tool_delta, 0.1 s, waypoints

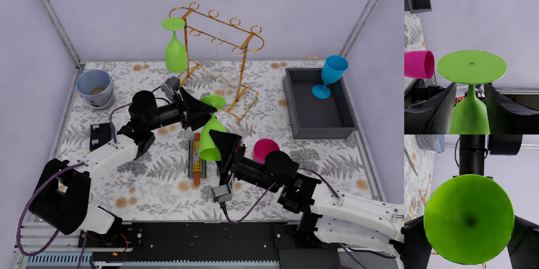R 22 663 359, -91 2 41, -2 -100 0, 78. L 21 664 457, 94 0 35, 0 -100 0, 36. Camera 945, -1 86 50, 100 1 0

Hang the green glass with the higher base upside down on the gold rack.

R500500501500500500481 L500500501499499500499
